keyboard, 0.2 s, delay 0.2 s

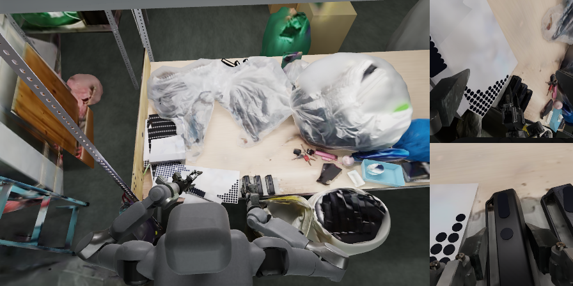R 196 1385 538, -5 58 81, 100 0 6, 42. L -81 1230 510, 50 67 55, 45 -75 49, 87. Camera 1395, 0 86 51, 100 0 0

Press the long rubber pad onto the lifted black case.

R> z13
